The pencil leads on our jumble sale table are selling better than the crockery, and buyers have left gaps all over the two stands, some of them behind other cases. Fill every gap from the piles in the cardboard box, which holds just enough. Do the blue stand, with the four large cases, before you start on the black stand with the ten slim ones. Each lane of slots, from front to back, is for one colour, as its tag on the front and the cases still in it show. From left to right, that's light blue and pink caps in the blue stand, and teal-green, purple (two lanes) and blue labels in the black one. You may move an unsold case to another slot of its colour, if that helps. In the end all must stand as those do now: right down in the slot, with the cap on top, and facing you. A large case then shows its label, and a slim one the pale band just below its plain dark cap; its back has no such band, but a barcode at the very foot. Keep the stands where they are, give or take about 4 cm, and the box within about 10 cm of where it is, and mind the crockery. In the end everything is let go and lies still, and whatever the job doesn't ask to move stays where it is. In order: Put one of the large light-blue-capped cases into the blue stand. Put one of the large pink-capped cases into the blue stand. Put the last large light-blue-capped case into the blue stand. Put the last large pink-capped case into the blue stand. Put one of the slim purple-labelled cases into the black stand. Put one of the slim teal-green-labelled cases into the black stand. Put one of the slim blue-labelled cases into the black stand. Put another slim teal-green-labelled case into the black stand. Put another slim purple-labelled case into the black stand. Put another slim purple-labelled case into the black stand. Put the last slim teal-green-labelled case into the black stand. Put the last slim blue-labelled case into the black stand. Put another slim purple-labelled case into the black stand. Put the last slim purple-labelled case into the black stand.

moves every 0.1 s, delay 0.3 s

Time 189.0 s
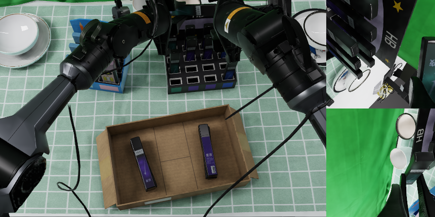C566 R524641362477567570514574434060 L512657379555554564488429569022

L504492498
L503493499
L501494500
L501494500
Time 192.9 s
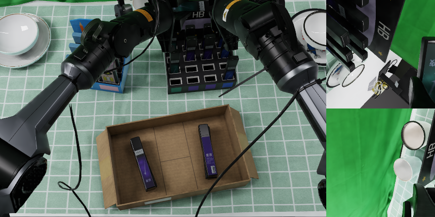C566 R525648373477566571516575436022 L513654379556551565485428568023

hold
hold
L496497496
L491494492
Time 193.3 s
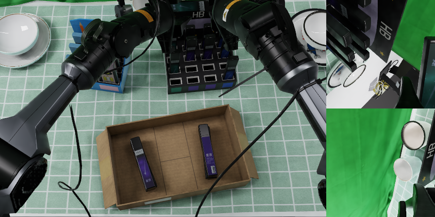C566 R525648373477566571516575436022 L513654379556552565486429569038

R499500500500498498490 L488494478500503504500
R497499500501497496490 L487497467500506508500
R497499500501497496490 L490501473500505507500
R495498500501495493490 L497509471500508511506
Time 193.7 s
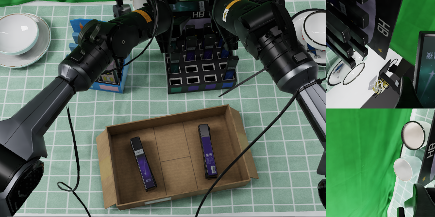C566 R525648373477566571516575436022 L512652377556551565486428568038

R494497500502492490490 L503516466501512515506
R495499499501493491490 L504516473500510513500
R493499499501491488490 L503517470501511515505
R491499499502489484490 L501518467501513517505
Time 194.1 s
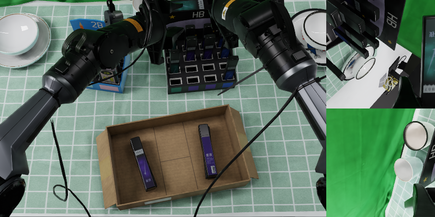C566 R525648374477566572521575438022 L510651367556555562496427568042

R489499499503486481490 L499521460502515520506
R489499498503485480490 L497522458502516521500
R489499498503485479490 L494522458502516521506
R489500498503485479490 L492522459502517522500
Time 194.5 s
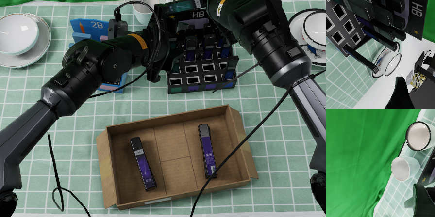C566 R523647375477567571537573443022 L512655357555563555517427567049

R489501498503485479490 L489521461503517522506
R489502498502485479490 L486521462503516522500
R489504498502485479490 L483521463503516522506
R489505498502485479490 L481520464503516522505
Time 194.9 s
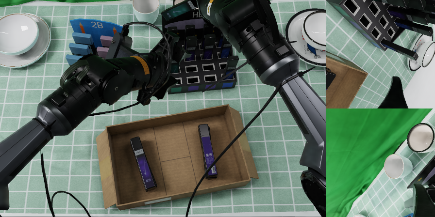C566 R519646375479568570560565454022 L511660342549573547544432559056

R489506498502485479490 L478520465503516522500
R489507498502485479490 L476519466503516522500
R489510498502485479490 L474518468504516522500
R489512498502485479490 L472517470504516522500
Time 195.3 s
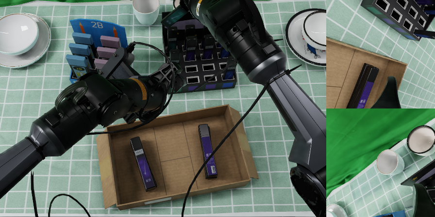C566 R515647376482570569580552469022 L506665329540581542567443547063

R489514497502485479490 L470516472504515522500
R489516497501485479490 L469516474504515522500
R489517497501485480490 L469514477504514521500
R489518497501485480490 L469513480504513520500
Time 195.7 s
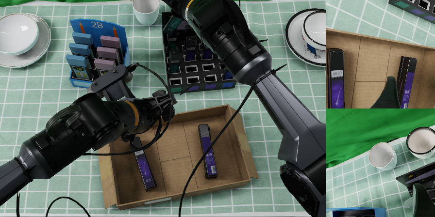C566 R511650376485572568593534485022 L498669318528587540585458531063

R490524497501487481490 L475510485503510516500
R490529497500488482490 L481509490502507512500
R493524498500492488490 L489507494500504508500
R495522499500495493490 L493506497500503505500
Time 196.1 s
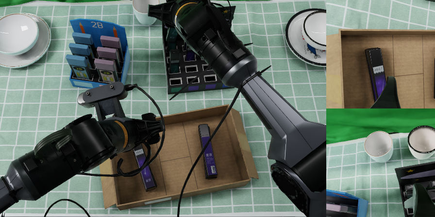C566 R508655376488573567599514502022 L489673310516590541596475515063

R497519500500498497490 L496506498499502504500
R497518500 L497505499500501503500
R497516500 L497506499
R498514499 L497506499
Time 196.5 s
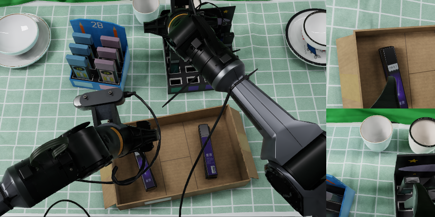C566 R506663375492575565599502510022 L486673309512590541598482511063

R498510499500500499490 L497505499
R498509499 L499504499
R498508499 L499502499
R498509498499500499490 L500502500
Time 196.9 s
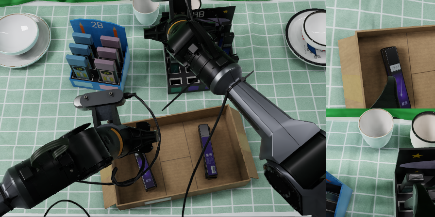C566 R506668376492575565599501511022 L485674308511590542598483510063

R498510498
R498508498
R498505498
R498503498
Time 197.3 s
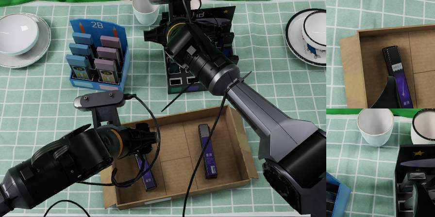C566 R506670376492576565599501511022 L485674308511590541598484509063

R498501498
R498501498
R499501498
R499501498
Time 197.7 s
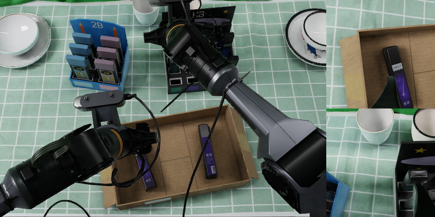C566 R506672376493576564599500511022 L485675308511590541598484509063

hold
hold
hold
hold
hold
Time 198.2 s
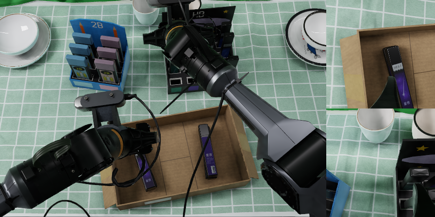C566 R505672375493576564599500511023 L485675308510590541598484510063

R499501500
R499503500
R499505500
R498508500
R499507501
R499508501
R499509501
R500509501
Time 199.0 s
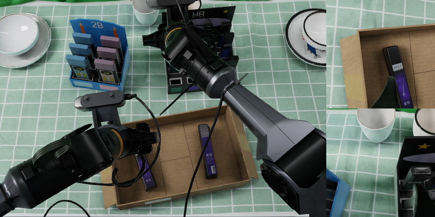C566 R505674375493576565599500511023 L485675308510590541598484510063

R500510500
R500510500
R500509501
R500510501
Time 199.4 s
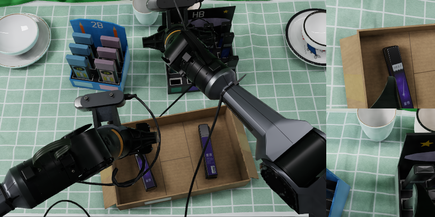C566 R505676375493576565599500511023 L485675308510590541598484510063

R499510501
R500510500
R500510500
R500510500
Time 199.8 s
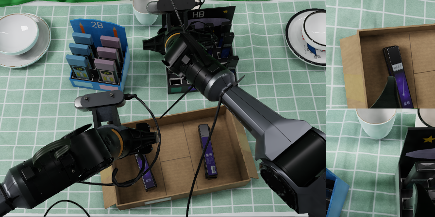C566 R505678375493576565599500511023 L485675308510590541598484510063

R499509501
R499510501
R500510501
R500509500
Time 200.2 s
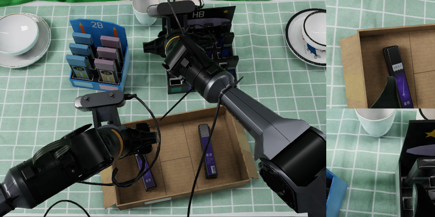C566 R505680375493576565599500511023 L485675308510590541598484510063

R500507500
R500505500
R500503500
R500503500
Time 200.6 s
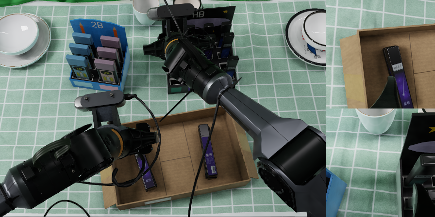C566 R505683375493576565599500511023 L485675308510590541598484510063

R500503500
R500503500
R500502500
hold
hold
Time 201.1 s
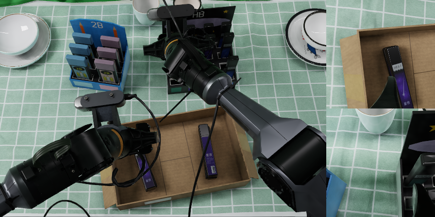C566 R505683376493576565599500511023 L485675308510590541598484510063

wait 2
R500500500500500500514
R500500500500500500511
R500500500500500500508
hold
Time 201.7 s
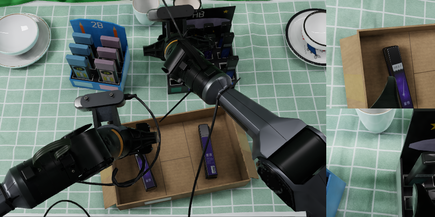C566 R505684376493576565599500511023 L485675308510590541598484510063

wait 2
R501494498
R501487495
R506475490 L504499500499500499500
R512463485499501501500 L508497501
R514460485 L510496501499500498500
R520463483498501501500 L519493501498500496500
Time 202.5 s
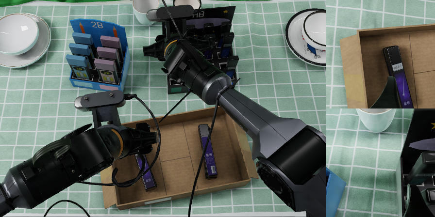C566 R505683375493576564599500511032 L485675308510591541598484510063

R525467481497501501500 L526492501496500494500
R530468479496501501500 L531491501495500493500
R526476484497501501500 L524493499496500495500
R528479483497500502505 L528493499496500495500
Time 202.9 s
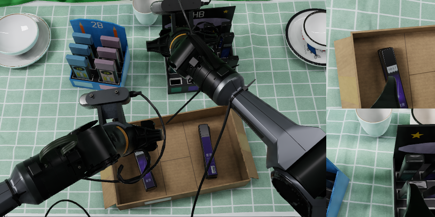C566 R508671371492576564599501512032 L488674310512591541598483510063

R531480480496498502505 L533493499495500494500
R535479476495498502500 L539491499494500492500
R528482481496498502500 L530493497495500494500
R529488481497497503511 L531493496495500494500
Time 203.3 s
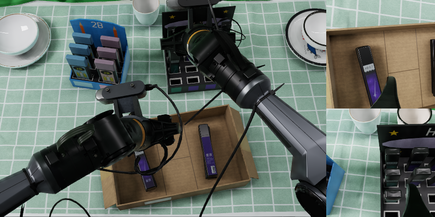C566 R515663365490578562599503512035 L497672311517591538597478510063

R533494479497496504511 L534493496494500494500
R538495477498495505506 L539492496494500493500
R528493483500496505500 L530494495495500494500
R524497489502498505515 L526495495495500495500
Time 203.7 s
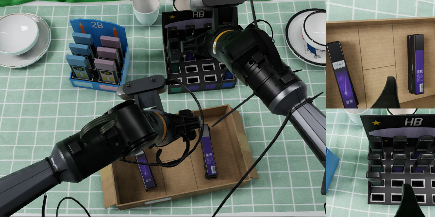C566 R525659359487580558599505515045 L508671312523591534595472511063

R521502493502499504515 L523495495495500495500
R522504494502499504508 L522495495495500495500
R519503495503499504500 L519495494496501496500
R516501496503500504500 L516495495497501497500
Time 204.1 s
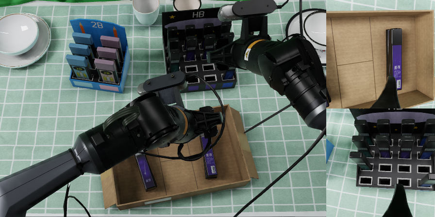C566 R535659354482581556598510519058 L518670312528591530594467513063

R512499498503500504500 L513495495497501497500
R508497499502500503500 L509495495498500498500
R507497499502500502500 L508496495498500498500
R507498499502501502500 L508496495498500498500
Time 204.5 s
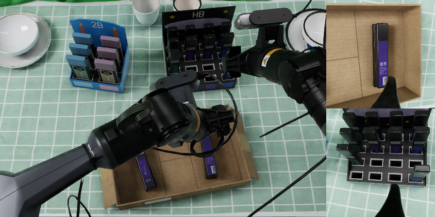C566 R541661352479580557597512520062 L523669312531591527592464514063

R509499500503501502500 L508496496498501498500
R509500500503501502500 L509496495497501498500
R508499500503501502500 L508495495497501498500
R506497500502501502500 L506496495
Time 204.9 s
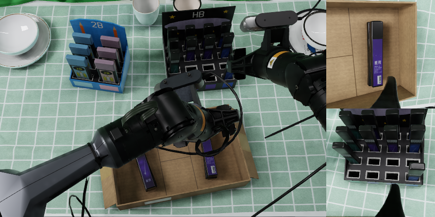C566 R543662352478579557597513520062 L526669311532591527592463514063

R504495500502501502500 L504496495
R503494500 L502496496
R502494500 L502496496
R502495500 L502496496
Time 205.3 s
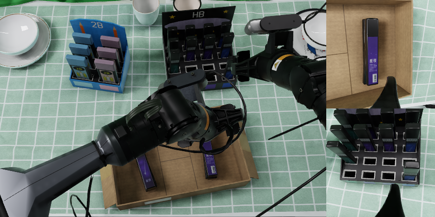C566 R545664352478578558597513520062 L527669311533591525592463515063

R502495500 L502496496
R502496500 L502496497
R501497500 L501497497
L500499498
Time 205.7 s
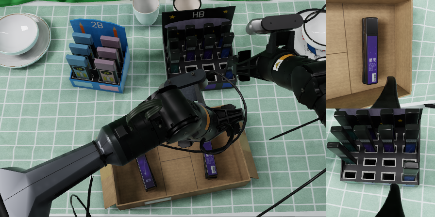C566 R545663352477578559597513520062 L528669311533591525591462515063

L500500499
hold
hold
L501506499500500501500
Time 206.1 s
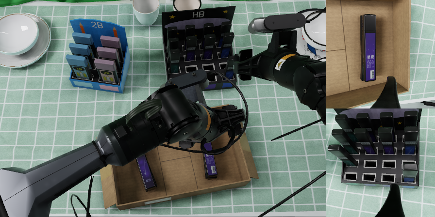C566 R545662352477577559597514519062 L528668310534591524591462515063

L502513498498500503500
L503527495496500506483
L503540493494500509483
L502541492494500510491
L500544490493500511492
L499545490493499511492
L498547489493499512500
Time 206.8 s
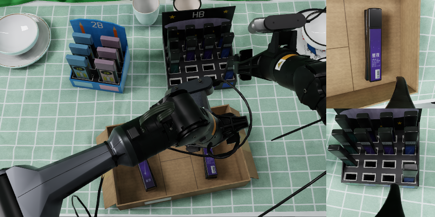C566 R545662352477577559597514519062 L530675309529594520594468515047

L497535491494499509500
L496535492494499510500
L496538492494499511500
L497532493495499510500
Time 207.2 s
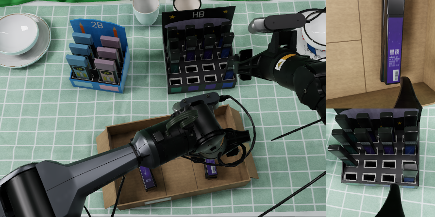C566 R545662352477577559597514519062 L530689305519597513597479516040

L498527496496499508500
L498522499496499507500
L499518501498499505500
L499515501499499503500
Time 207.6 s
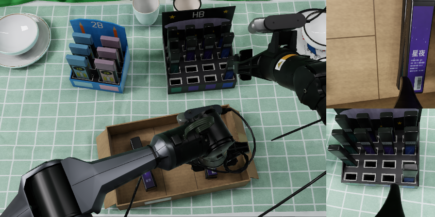C566 R545662352477577559597514519062 L529700303508599507598491516040

L499509501
L499504502
L498503501
L498503501
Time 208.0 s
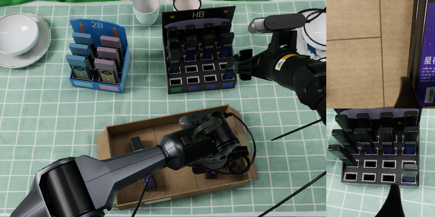C566 R545662352477577559597514519062 L529706302504600505599496516040

L498503501
L498503501
L498503501
L499502501
L500502501500499500460
L500501501500499500460
L500501501500499500475
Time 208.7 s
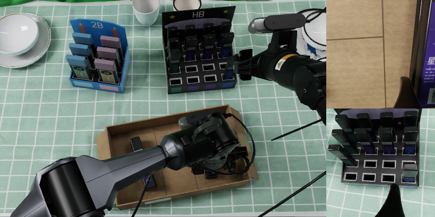C566 R545662352477577559597514519062 L529706302503600504599496516040

L500500501500500500478
L500500501500500500478
L500500501500500500478
L500494501501500499490
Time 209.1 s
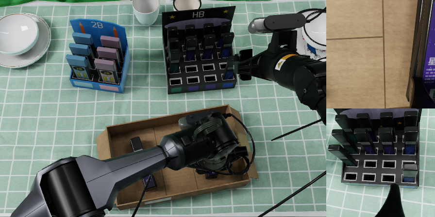C566 R545662352477577559597514519062 L529706302503600504598496517022

L500487501501500497490
L499472500503501493490
L499458499504503490490
L500455499505503489490
L499453496504509488490
L496454492503514488490
L496460492502514490490
R504497495500499499500 L495459491503516489490
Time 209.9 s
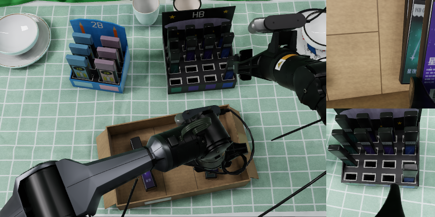C566 R545662352477577559597514519062 L528696302511599508598488515022

R508493490500497498500 L493457489504518488490
R508494490500497498500 L494465491503515490490
R510492480500494496500 L494466490504514490490
R513490471500491495500 L493467489504515490490
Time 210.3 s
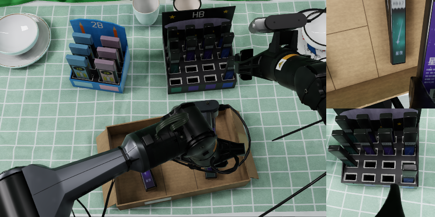C566 R546661351477577560597514520062 L526684299522597507597478499022

R513490470500490495500 L493470490504515491490
R508490466501487495500 L494470489505515490490
R503491462502484494500 L492471488506516490490
R501492462502484495500 L492473488506515490490
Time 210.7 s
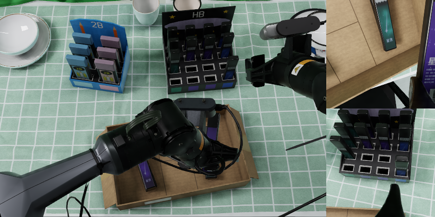C566 R550656345476576560596510526062 L523675296532595506594469483022

R495494460503482495500 L492472487507516489490
R490495458504480496500 L491472486507518488490
R490498467502484497500 L493477488506515490490
R486498467503482498500 L492478487507516489490
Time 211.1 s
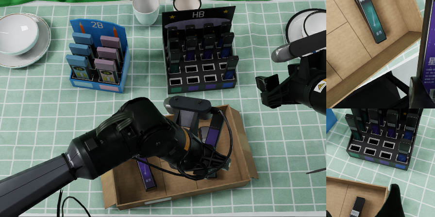C566 R552652334470575560591503541062 L520668292541591504587463467022

R482499465504481499500 L491478486509517489490
R484501472503484499500 L493481489508514490490
R481501470504483500500 L493481488509514489490
R478501468505481500500 L491481486509516488490
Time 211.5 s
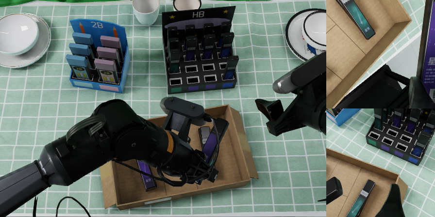C566 R549649323461572557582498558062 L516663288549587501576457451022

R481501474504484500500 L493484489508513490490
R478501472504482501500 L493484488509514489490
R475501468505480502500 L492485487511515488490
R479502473504483501500 L493487489509512490490
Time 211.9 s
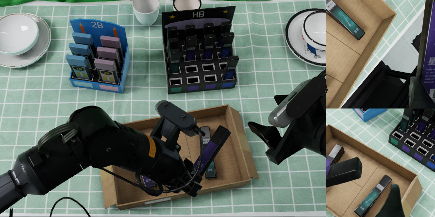C566 R543648314451569554570493571062 L512660284557582499563456436022

R476502471504482502500 L493487488511513489490
R474502468505480503500 L492488488512514488490
R478502474504484503500 L494489490510511490490
R477501471504482504500 L494490490511512489490
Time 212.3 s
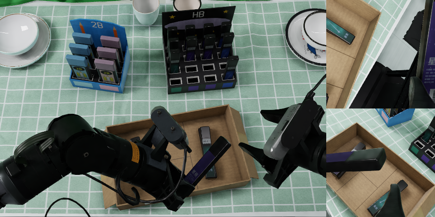C566 R538647306442564549556488582062 L509658280564577497548457424022

R475501467505481505500 L492491489513512488490
R479502472504484504500 L494492491512510489490
R478501469504482505500 L494493491513510489490
R476500466505480506500 L493495491515511487490
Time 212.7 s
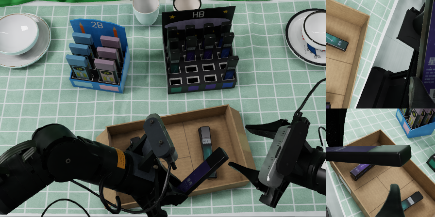C566 R531647297432559543542484589062 L506657277570571496534461414022

R480501472504484505500 L494495493512509490490
R480501468504483506500 L493496493514509489490
R479500464504481508500 L492498493516509488490
R483500472503485507500 L494498494514507490490
